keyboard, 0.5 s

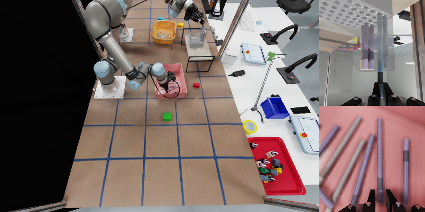R 58 955 689, 23 96 12, 46 0 -89, 17. L 358 657 1163, 58 34 -74, 79 0 61, 7. Camera 979, -1 87 49, 100 1 0

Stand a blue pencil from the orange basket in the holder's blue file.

R> d1 f3 L> a1 f4 x7
